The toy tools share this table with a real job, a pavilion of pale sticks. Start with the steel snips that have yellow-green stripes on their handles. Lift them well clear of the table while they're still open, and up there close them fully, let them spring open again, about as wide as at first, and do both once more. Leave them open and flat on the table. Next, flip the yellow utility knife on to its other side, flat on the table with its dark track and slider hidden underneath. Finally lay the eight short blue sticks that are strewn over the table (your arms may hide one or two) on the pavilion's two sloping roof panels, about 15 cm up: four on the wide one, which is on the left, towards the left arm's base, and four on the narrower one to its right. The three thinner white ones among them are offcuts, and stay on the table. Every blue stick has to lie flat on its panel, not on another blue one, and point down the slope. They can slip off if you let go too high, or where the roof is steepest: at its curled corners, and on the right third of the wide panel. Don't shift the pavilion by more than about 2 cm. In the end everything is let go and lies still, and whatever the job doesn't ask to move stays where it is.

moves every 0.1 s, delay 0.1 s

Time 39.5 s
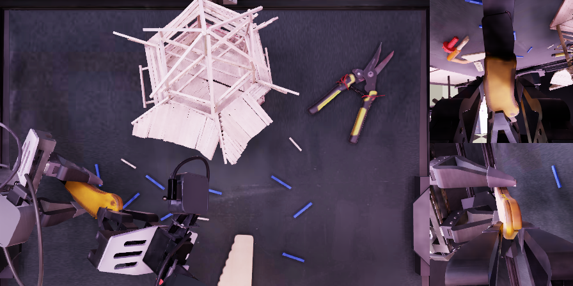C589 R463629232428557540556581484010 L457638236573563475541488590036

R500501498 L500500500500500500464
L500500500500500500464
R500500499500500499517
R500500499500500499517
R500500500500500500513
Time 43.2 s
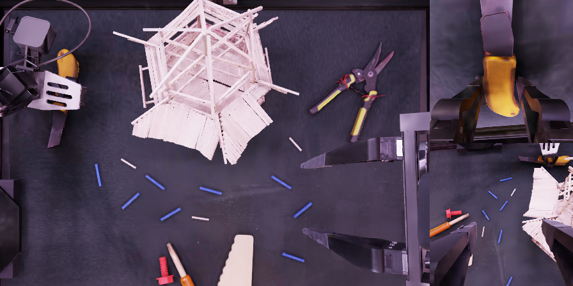C589 R525591241415552496500507600056 L431675286508595530402502521036

L497501497
L497501497
L498501498
hold
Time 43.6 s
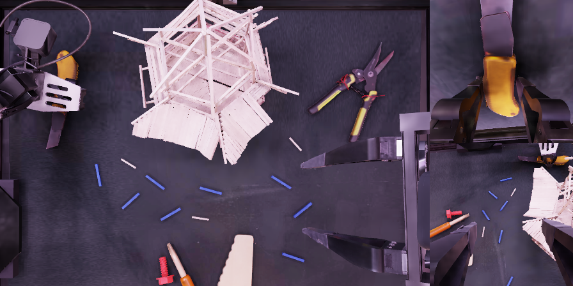C589 R525591241415552496500507600056 L430676285508595529402501522036

hold
hold
L500499499500500500521
L500499500500500500521
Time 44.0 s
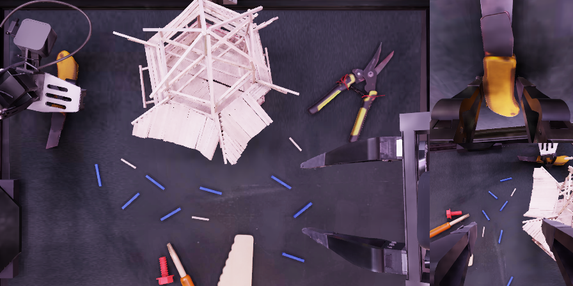C589 R525591241415552496500507600056 L430676285508595530402501522038

L500499500500500500519
hold
hold
hold
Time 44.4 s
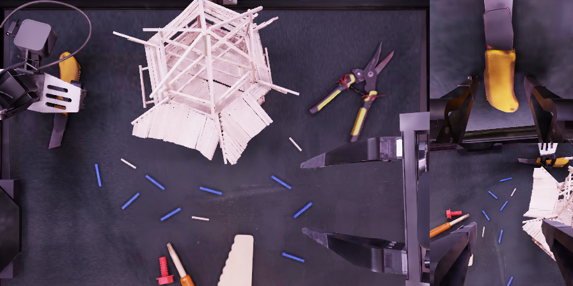C589 R525591241415552496500507600056 L430676285508595529402501522056

hold
L501493501
L501488502501500500500
L503476502502499499500
L506466502503499498500
L511469485504495498473
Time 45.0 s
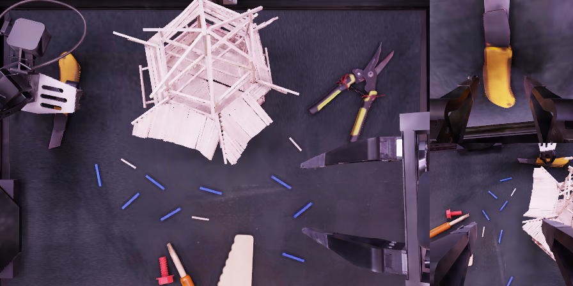C589 R525591241415552496500507600057 L429672284507595530402501520056

L513476468504491498473
L516489444504488500484
L514498430504486502500
L514500425505486503500
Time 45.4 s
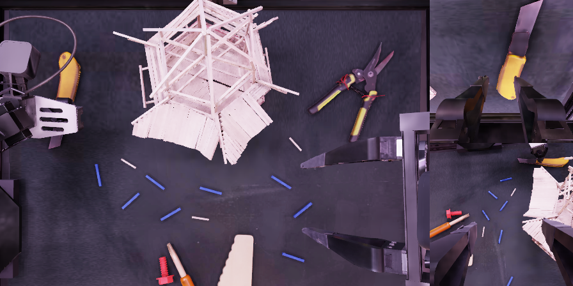C589 R525591241415552496500507600057 L435664268504594535400504501031

L513499427506486503500
L511503440505489503500
L510509452504491504500
L507514475503494504500
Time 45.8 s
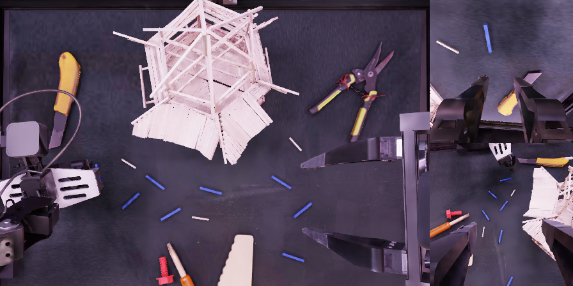C589 R525591241415552496500507600057 L440664246498592540401504486031

L506514489502497503500
L505508499
L504504501
L504502501
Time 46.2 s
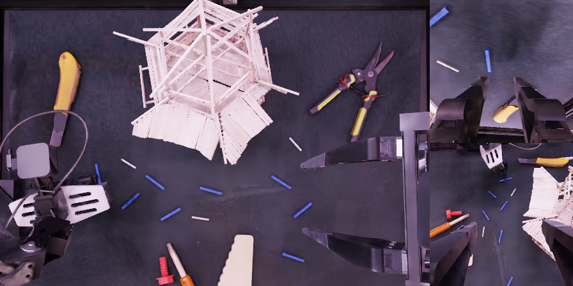C589 R525591241415552496500507600057 L440668241494591541402501482031

L503501501
L503501501
L503501501
L502501501
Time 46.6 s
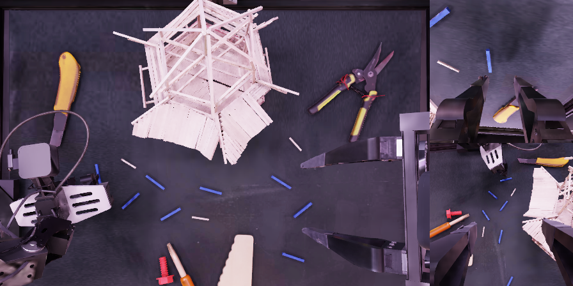C589 R525591241415552496500507600057 L441668242494591541402501482031

hold
hold
hold
hold
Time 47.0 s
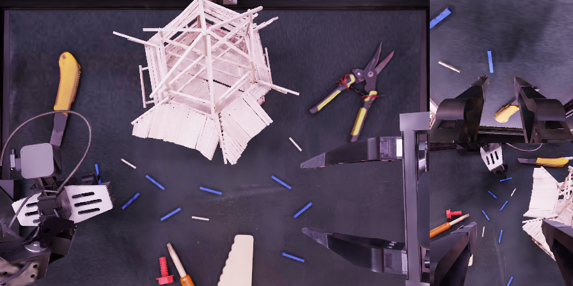C589 R525591241415552496500507600057 L441668242493591541402501482031

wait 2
L503503500
L505506500
L509512501
L512516501
L509515501
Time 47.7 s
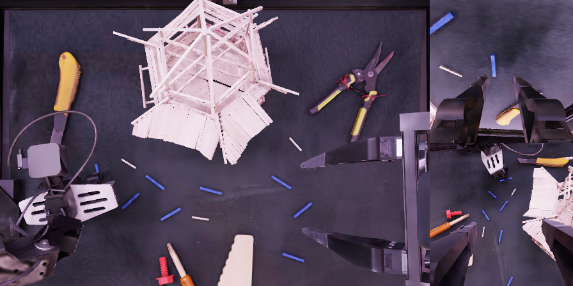C589 R525591241415552496500507600057 L443671242493591541402500482031

L505512500
L502510500
L501509500
L500507500
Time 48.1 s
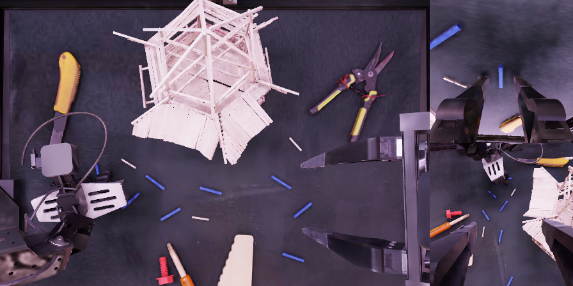C589 R525591241415552496500507600057 L445675242493591541402501482031

L499505500
L498504500
L497504499
L497504499
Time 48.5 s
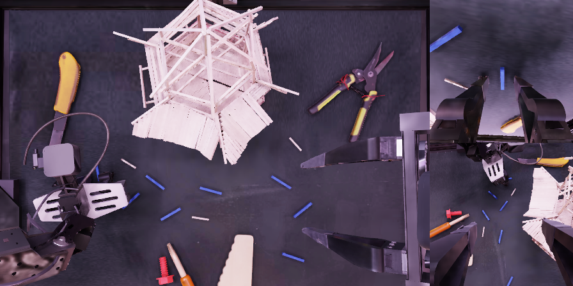C589 R525591241415552496500507600057 L446676242494591542402501482031

L497504499
L497504499
L497504499
L497504499
L497504499
L497504499
L497504499
L497504499
L497504499
L497504499
L497504499
L497504499
L497504499
L497504499
L497504499
L497504499
L497504499
L497504499
L497504499499500500475
L497504499499500500475
L496502499499500500485
L500500500
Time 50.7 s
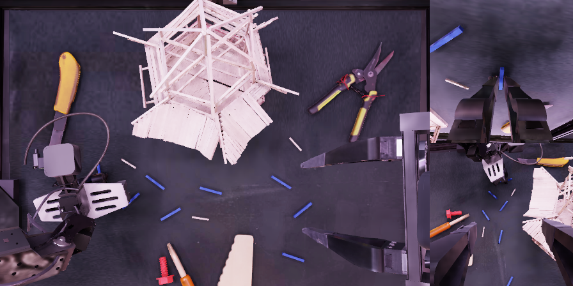C589 R525591241415552496500507600057 L446676242494591542402501483004

L500500500500500500500
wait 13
L501498500
L502496500
L504486500500499498500
L507476500500499497500
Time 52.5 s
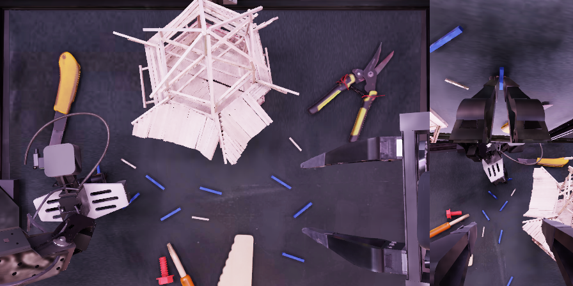C589 R525591241415552496500507600057 L446675242494591542402501483003

L513462500502502497500
L517452500503504499500
L527442500506509501500
L535435500508512502500
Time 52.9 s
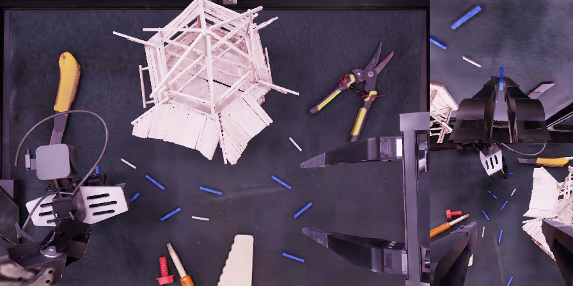C589 R525591241415552496500507600057 L450663243496589545401502486003

L540433500509513501500
L542434501509513500500
L543438503509513498500
L543441505509513498500
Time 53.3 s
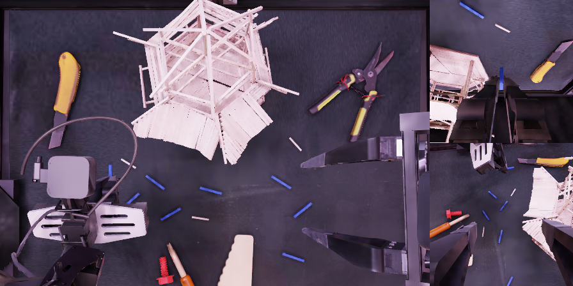C589 R525591241415552496500507600057 L465639243502584555400501504003

L548458514510513498500
L554472524510513498500
L555488532509512497500
L553498539508510497500
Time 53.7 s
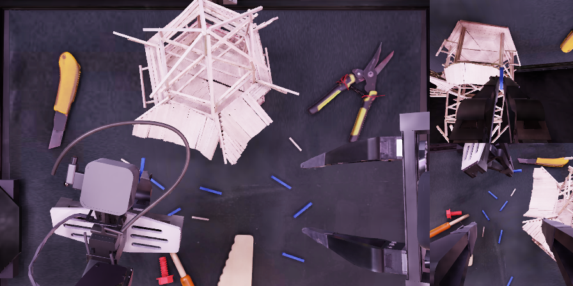C589 R525591241415552496500507600057 L479629247511578561402500518003

L543506536507508497500
L534509530505506497500
L521507519503504497500
L512504511502502498500
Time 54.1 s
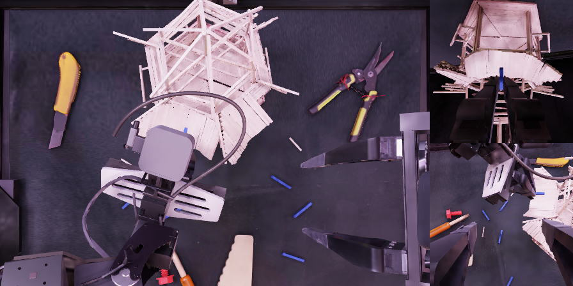C589 R525591241415552496500507600057 L492633258518574565404500527003

L506499506
L504497505
L503495504
L503495504
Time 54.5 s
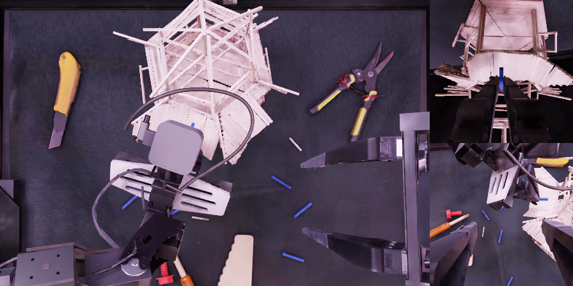C589 R525591241415552496500507600057 L494634259519573565404500529003

L502495504
L502495504
L502495503
L502496502
L501497501
L501498501
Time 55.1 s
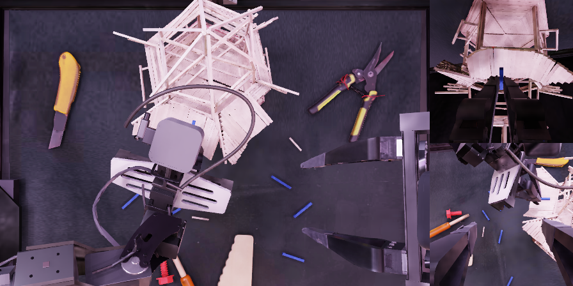C589 R525591241415552496500507600057 L494634260520573566404500529003

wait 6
L500502500
L500503500
L500508502
L500512504
L499514504
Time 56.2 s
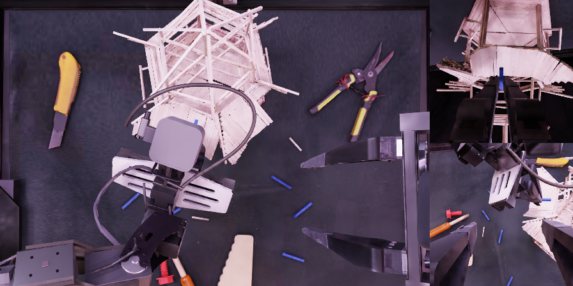C589 R525591241415552496500507600057 L495633260522572565404503529003

L497515504
L496512502500500503500
L496510501
L495509501
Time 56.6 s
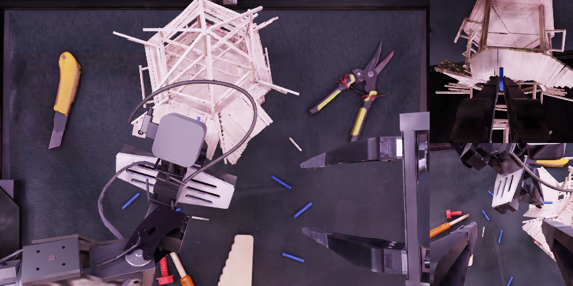C589 R525591241415552496500507600057 L496635261522572565404503529003

L495508501
L495508501
L496508500
L497507500500500502506
L498504500500500501506
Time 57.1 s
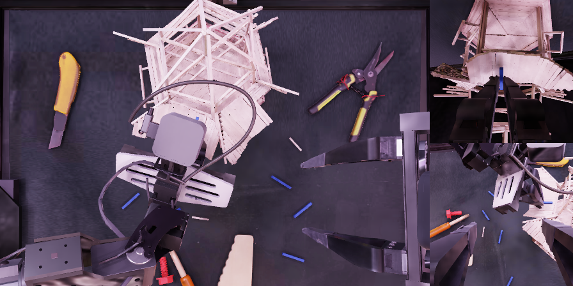C589 R525591241415552496500507600057 L495636261521573565404502528003

L499503500500500501505
hold
hold
hold
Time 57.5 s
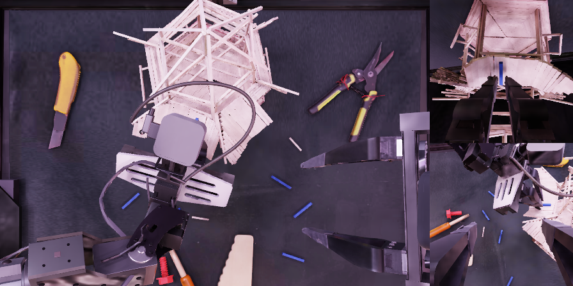C589 R525591241415552496500507600057 L495637261520573565404501528008

L500496500
L501493500500500499500
L501485497
L502476494500501497500
L496470476497508498522
L491468458495514499522
